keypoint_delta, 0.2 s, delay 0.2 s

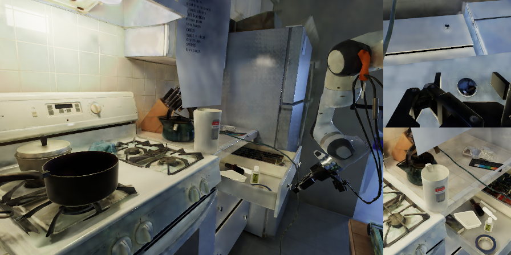R 528 466 926, -56 79 25, -54 -12 -83, 78. Camera 514, 1 21 98, 100 -7 0

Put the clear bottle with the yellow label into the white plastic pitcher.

R500496497499499504497498495
